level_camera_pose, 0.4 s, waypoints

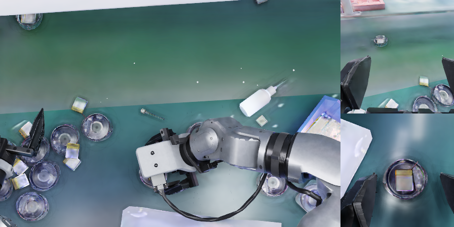R -27 922 107, -59 79 -18, -29 0 96, 69. L -242 804 185, 20 30 93, 98 -5 -19, 80. Camera 952, 0 98 22, 100 0 0
R493731277441579482471500596069 L439701296520530593598495481080

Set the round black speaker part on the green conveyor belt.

R493734276441579482471500596070
